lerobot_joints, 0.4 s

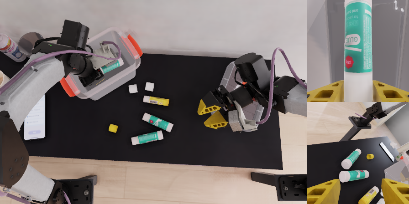R joints 36 108 61 -12 -72 -103, 214 -51 134, -43 86 -26, 55 48 68, 46. L joints -14 109 76 -43 6 44, 387 288 64, 20 -15 -97, -84 -53 -9, 27. Camera 109 102 771, 23 -1 -97, -2 -100 0
{"right_j1.pos": 35.9, "right_j2.pos": 108.5, "right_j3.pos": 61.0, "right_j4.pos": -11.9, "right_j5.pos": -72.2, "right_j6.pos": -103.3, "right_grip.pos": 49, "left_j1.pos": -13.9, "left_j2.pos": 109.5, "left_j3.pos": 76.3, "left_j4.pos": -43.1, "left_j5.pos": 5.6, "left_j6.pos": 44.0, "left_grip.pos": 29}

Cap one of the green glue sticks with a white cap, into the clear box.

{"right_j1.pos": 35.9, "right_j2.pos": 108.5, "right_j3.pos": 61.0, "right_j4.pos": -11.9, "right_j5.pos": -72.1, "right_j6.pos": -103.3, "right_grip.pos": 50, "left_j1.pos": -13.8, "left_j2.pos": 110.7, "left_j3.pos": 75.0, "left_j4.pos": -40.1, "left_j5.pos": 5.7, "left_j6.pos": 44.2, "left_grip.pos": 43}
